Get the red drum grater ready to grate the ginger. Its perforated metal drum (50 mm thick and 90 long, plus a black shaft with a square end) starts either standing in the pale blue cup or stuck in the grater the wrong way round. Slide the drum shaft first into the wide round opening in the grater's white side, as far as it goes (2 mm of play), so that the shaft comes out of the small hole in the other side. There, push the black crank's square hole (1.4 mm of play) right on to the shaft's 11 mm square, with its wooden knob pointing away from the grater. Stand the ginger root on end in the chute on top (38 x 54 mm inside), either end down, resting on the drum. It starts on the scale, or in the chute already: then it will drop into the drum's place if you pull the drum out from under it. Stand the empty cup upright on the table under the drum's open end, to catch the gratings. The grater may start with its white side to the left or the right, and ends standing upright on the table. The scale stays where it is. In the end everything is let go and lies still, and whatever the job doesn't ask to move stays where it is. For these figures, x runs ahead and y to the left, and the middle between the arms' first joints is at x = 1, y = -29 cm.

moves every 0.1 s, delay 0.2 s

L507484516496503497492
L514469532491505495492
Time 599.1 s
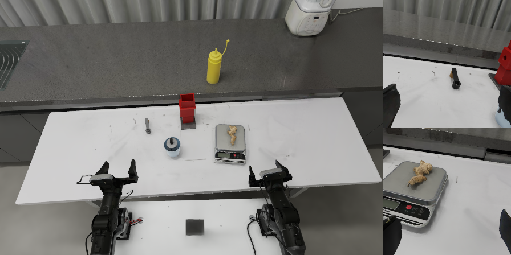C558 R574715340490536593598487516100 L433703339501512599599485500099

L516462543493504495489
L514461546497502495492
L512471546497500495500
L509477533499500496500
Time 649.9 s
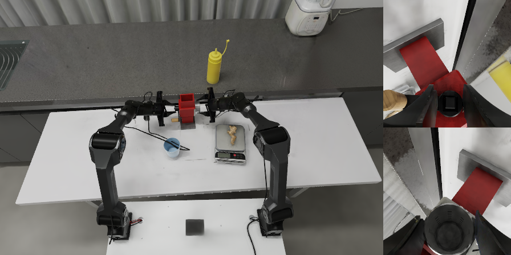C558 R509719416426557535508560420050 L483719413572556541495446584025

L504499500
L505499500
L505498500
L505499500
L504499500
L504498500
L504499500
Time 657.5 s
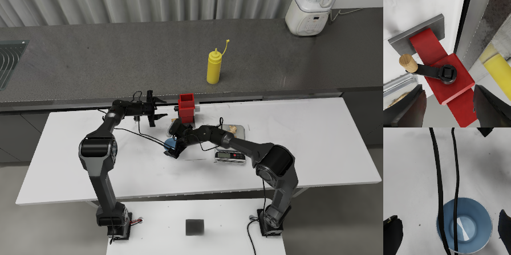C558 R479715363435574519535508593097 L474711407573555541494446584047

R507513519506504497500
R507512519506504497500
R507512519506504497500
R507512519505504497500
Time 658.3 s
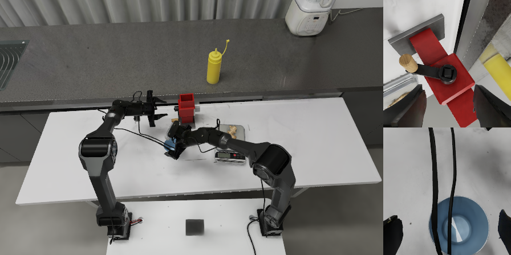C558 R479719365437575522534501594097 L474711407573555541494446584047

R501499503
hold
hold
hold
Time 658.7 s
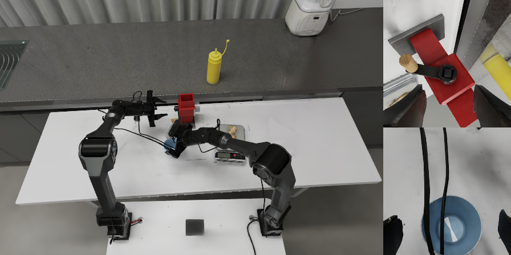C558 R479719367438574524536500593097 L474711407573555541494446584047

R498507501
R496513502
R495517503
R496513501
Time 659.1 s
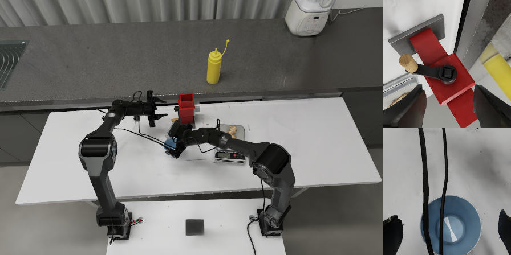C558 R479721367438575524536500593097 L474711407573555541494446584047

R496509500
R496507500
R496508499
R496508499
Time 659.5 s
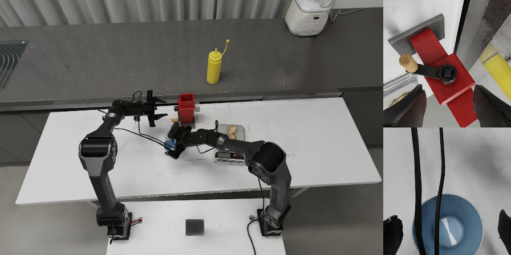C558 R478725368438575525537500593097 L474711407573555541494446584047

R496508498
R496508498
R496505497
R497502496499498500492
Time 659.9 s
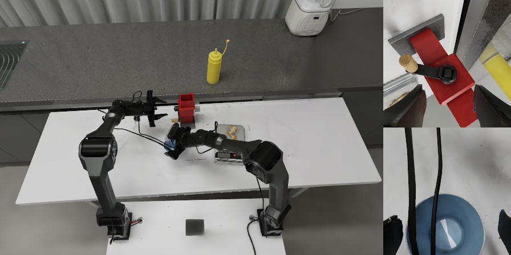C558 R478728369438574525537499593097 L474711407573555541494446584047

R497499495499498500492
R497498495499498500495
R497498495
R497498495
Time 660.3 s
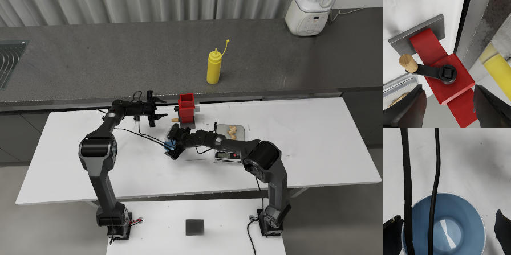C558 R478729369438575525537499593090 L474711407573555541494446584047

R497498496
R498498496499498500494
R498498498500499501494
R499498499
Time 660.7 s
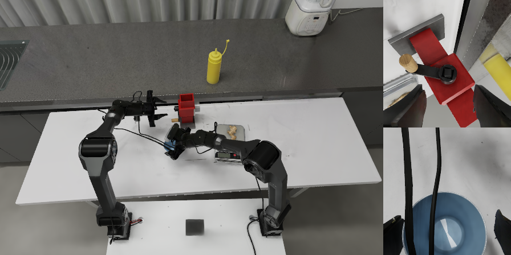C558 R477729369438575524537500593087 L474711407573555541494446584047

hold
hold
hold
R500499500500500500480
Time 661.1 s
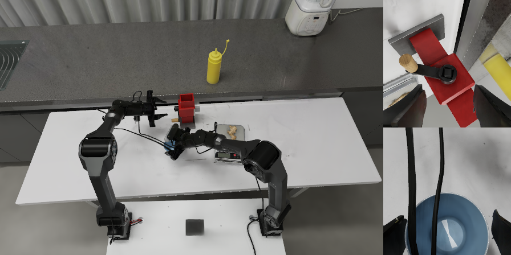C558 R477729369438575524536500593084 L474711407573555541494446584047

R500500500500500500480
R500500500500500500490
R500500500500500500491
R500500500500500500491
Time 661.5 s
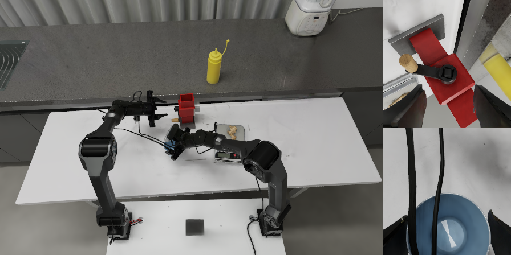C558 R477729369438574524536500593074 L474711407573555541494446584047

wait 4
R504491503500499499490
R508482505
R519482511499496498490
R531485519499494498490
R538490523499492498490
R527493516500494498490
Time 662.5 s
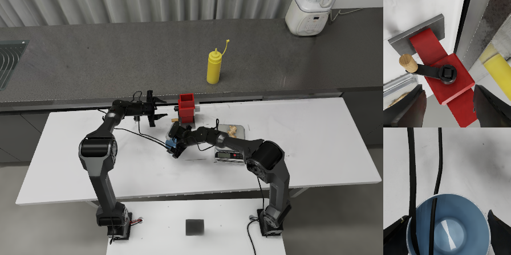C558 R481726370438576521533501594074 L474711407573555541494446584047

R525494515500496500490
R527494518
R532494521499498502490
R524494518
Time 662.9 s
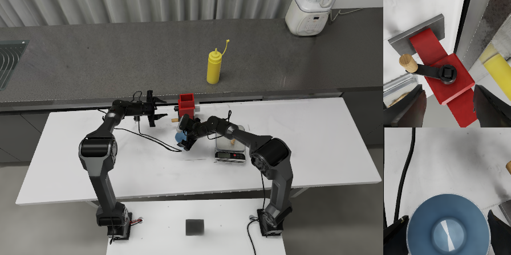C558 R492725377439578517527500596074 L474711407573555541494446584047

R523496518
R524499520498501503490
R527502522498501503490
R521504518497501502490
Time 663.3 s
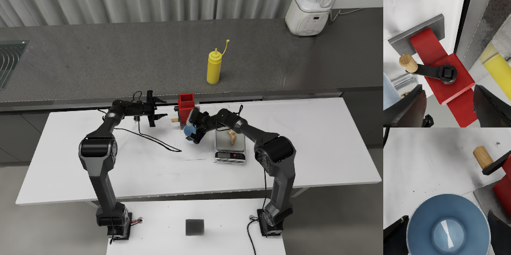C558 R502723385439577519528499596074 L474711407573555541494446584047

R517505515497501502490
R513505512497501503490
R512505511497501503490
R510505510497501503490
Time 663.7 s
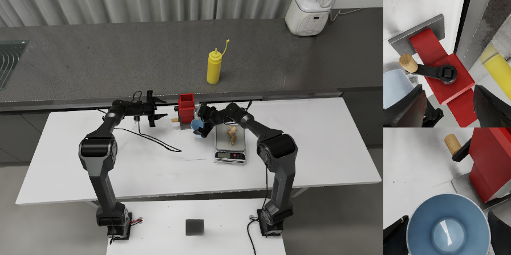C558 R508723392439576521530498595074 L474711407573555541494446584047

R507503507497501503490
R505503505497500503490
R503502504497500503490
R503502503497500503490
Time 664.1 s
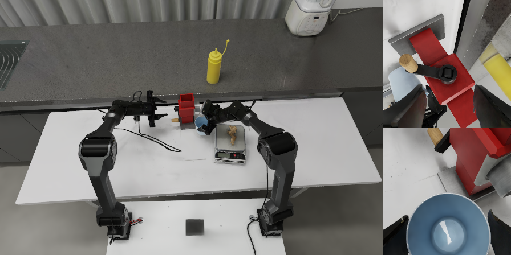C558 R513725396439576522532498595074 L474711407573555541494446584047

R503502503497500504490
R503502503497500504490
R501501501497500503490
R499500499497500503490
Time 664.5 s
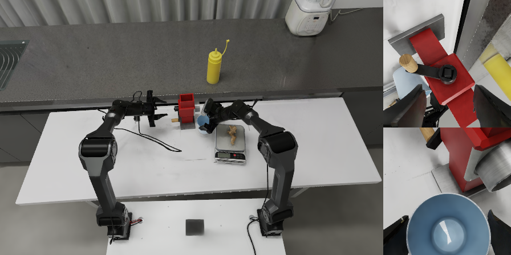C558 R515725398439576523532498595074 L474711407573555541494446584047

R497500497497500503490
R497501497497500503490
R497501497496500503490
R497500497497500503490
R498500497497500503490
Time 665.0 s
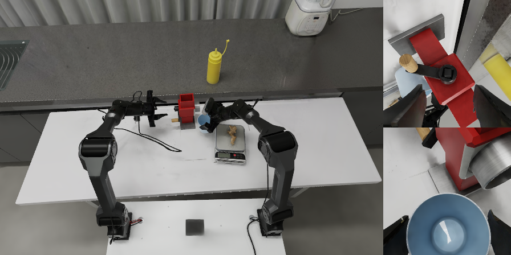C558 R515725399439576523533498594074 L474711407573555541494446584047

R498500498
hold
hold
hold
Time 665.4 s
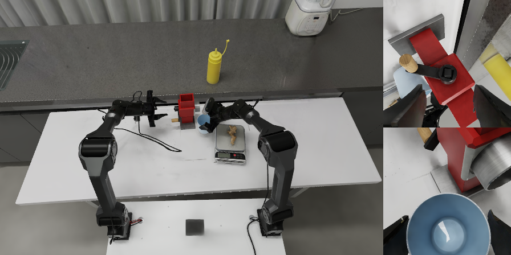C558 R515725398437575521533501594074 L474711407573555541494446584047

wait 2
R500503504
R500506508501499499490
R500508511
R500508513
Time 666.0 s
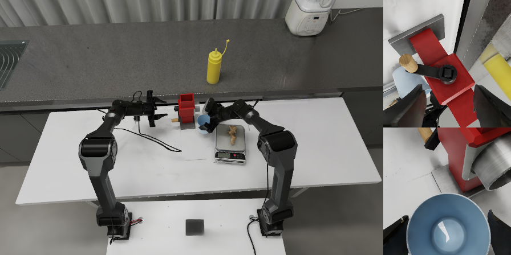C558 R515726399437575521533501595074 L474711407573555541494446584047

R500505518
R499501523
R499498524
R499498521
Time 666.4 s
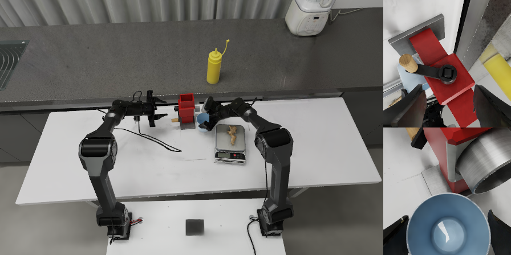C558 R514729404437574521532501595074 L474711407573555541494446584047

R500499516
R501498514
R501498512
R502498511
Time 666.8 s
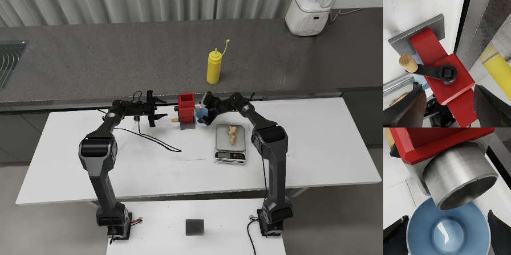C558 R513729411436574520532501595074 L474711407573555541494446584047

R502498510501501499490
R502498510
R502498508
R502499507
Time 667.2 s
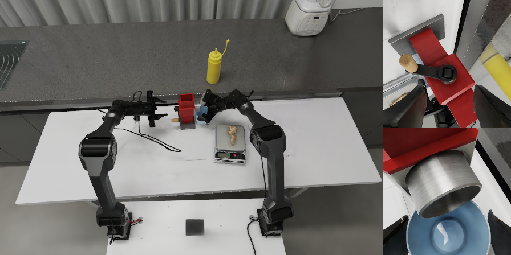C558 R512729414436574520531501595074 L474711407573555541494446584047

R502500507
R502500506
R502500504
R503500503
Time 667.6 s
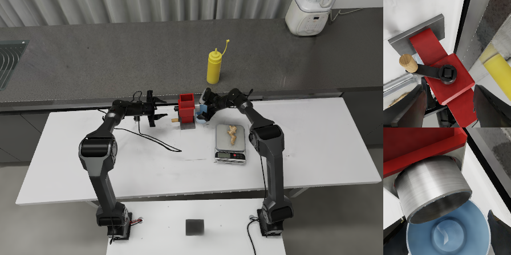C558 R512729416436574520531501595074 L474711407573555541494446584047

R503500502
R503500502
R503500502
R503500502
R502500502
R502500501
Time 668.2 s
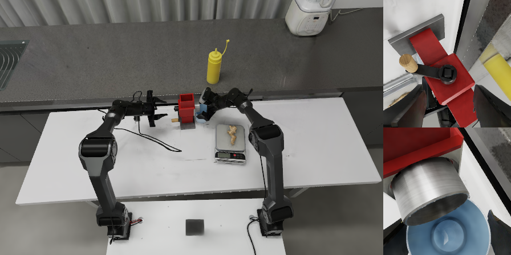C558 R512729416436574520531501595074 L474711407573555541494446584047

hold
hold
hold
hold
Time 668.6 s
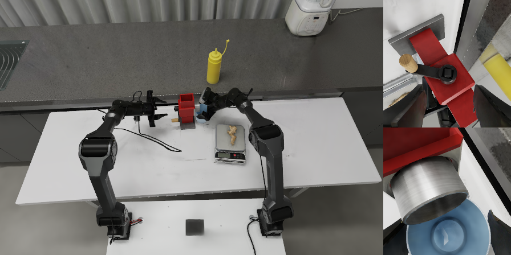C558 R512729416437575520531501595074 L474711407573555541494446584047

hold
R500500500501501500515
R500500500501500500515
R500499500500500500510
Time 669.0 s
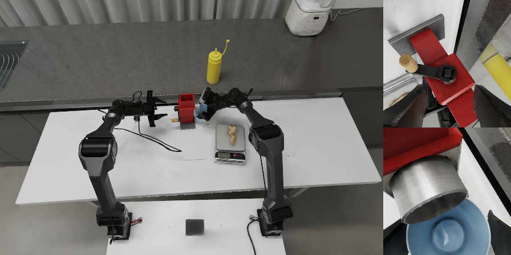C558 R513729416437575521532501595076 L474711407573555541494446584047

R498495501
R498494501
R498494502
R508484497
R519473493
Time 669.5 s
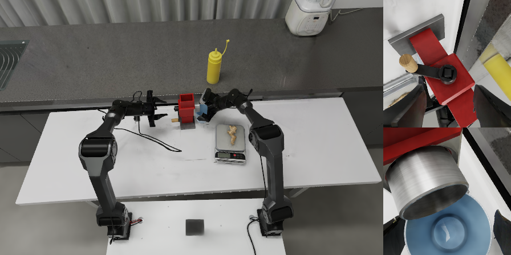C558 R513730416438575521532500595088 L474711407573555541494446584047

R524469490498503500500
R523471489496506498500
R514481490491511497500
R508489492488516496500
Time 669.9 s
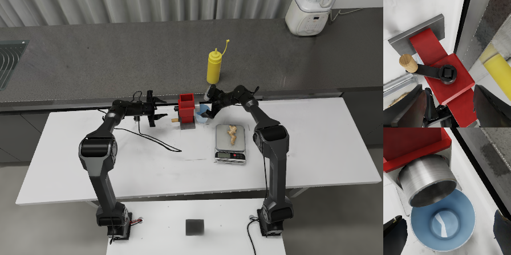C558 R519720416438575524536500593088 L474711407573555541494446584047

R504494493487519496493
R501493495489521496493
R498493496491521496493
R499493497492522496500
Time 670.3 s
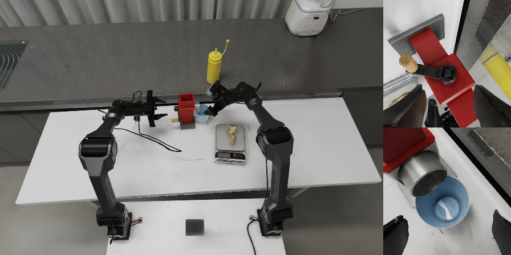C558 R523717414446581524552509585083 L474711407573555541494446584047

R501495498493522496495
R502496498494523496500
R504498497495523496495
R505500496496523496500
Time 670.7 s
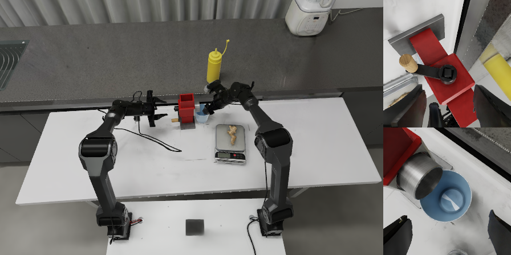C558 R523716411458587526574516566075 L474711407573555541494446584047

R507503493496523496495
R509505492497524495500
R512507490497524495495
R515508488498523495500
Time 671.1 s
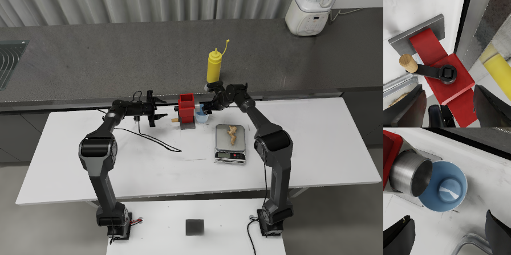C558 R525715407469591528589518542069 L474711407573555541494446584047

R519510485499523494495
R521511483499522493500
R524512480500522493495
R527514477500521492500
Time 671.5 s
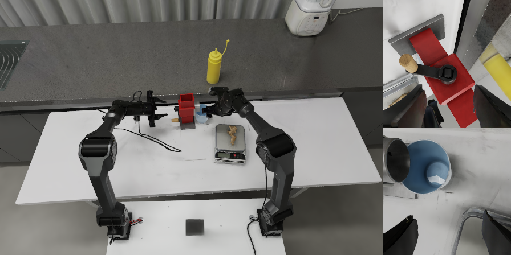C558 R530718400481594528598515514063 L474711407573555541494446584047

R520511487502514493500
R521512487502512493500
R524513484502511493500
R525515482501511492500
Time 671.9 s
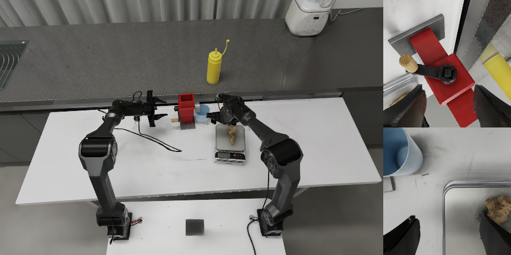C558 R537720392492596528599511491060 L474711407573555541494446584047

R524514484501509492494
R521513488502506492494
R518512491502504492500
R515511494502502493500
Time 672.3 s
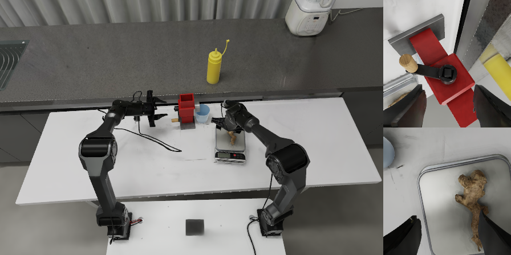C558 R543722384499596527597508477056 L474711407573555541494446584047

R514511496502500493500
R512511497502499493500
R512510499502499493500
R511510499502498493500
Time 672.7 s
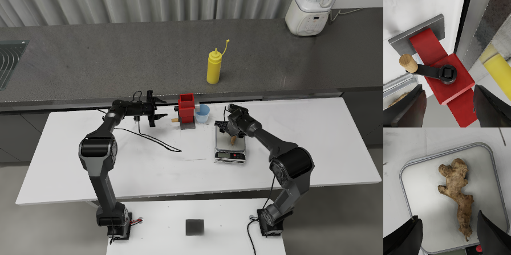C558 R547723380502596527595506470055 L474711407573555541494446584047

R511510499501498493500
R511511499501498493500
R509510501501497493500
R508510503501496493500
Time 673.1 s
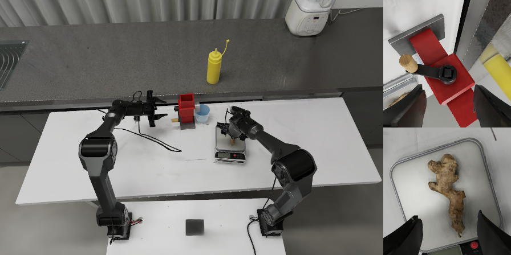C558 R549723378504596528594506466055 L474711407573555541494446584047

R506509505501495493500
R506509505501495493500
R506509505501495493500
R506509505501495493500
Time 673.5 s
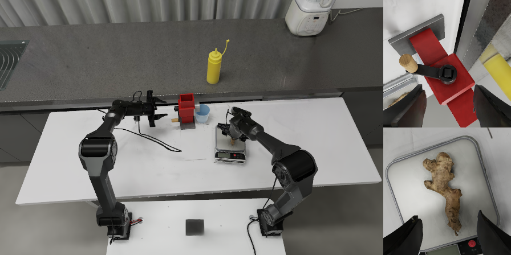C558 R549724377505596527594506465055 L474711407573555541494446584047

R505508504501496494500
R504507503500497496500
R503505501
R501503500
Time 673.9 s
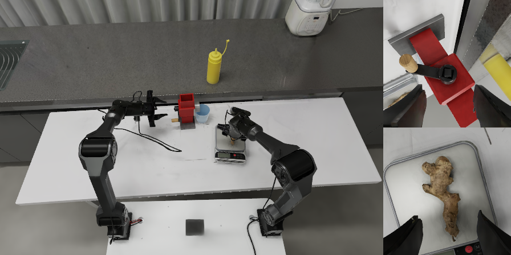C558 R550725379508595529595502469055 L474711407573555541494446584047

hold
hold
hold
hold
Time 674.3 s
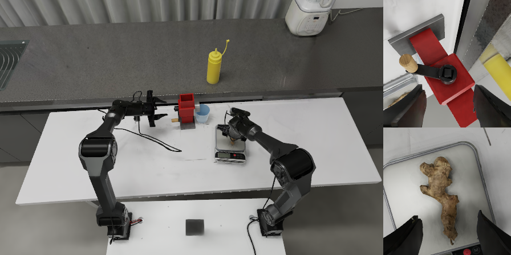C558 R551726379509595529595501469055 L474711407573555541494446584047

R500507500
R500512500
R500514501500499500500
R500512501
R499510501500500500493
R499509501500500500493
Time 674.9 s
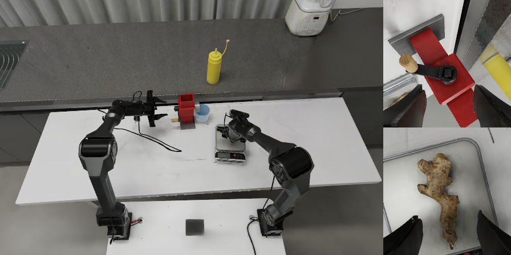C558 R551730379509595529596500471055 L474711407573555541494446584047

R499508501
R500508500
R500507500
R500504500500501500492
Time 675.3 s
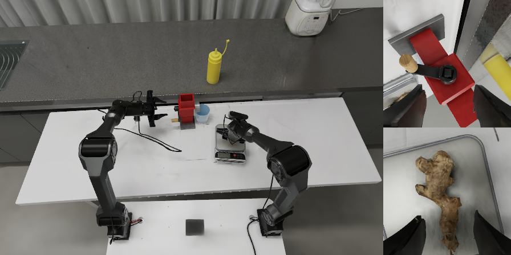C558 R551733379509595529596500472048 L474711407573555541494446584047

R500502500500501500492
hold
hold
hold
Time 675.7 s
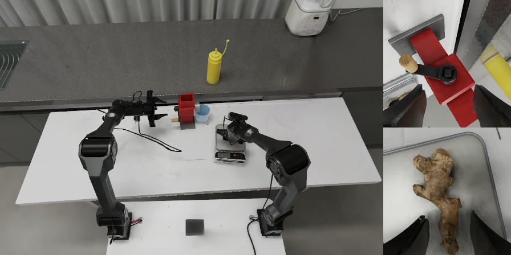C558 R551734379509595529596499472041 L474711407573555541494446584047

hold
R499500500500501501492
R500500500500500501492
R500499500500500500495
hold
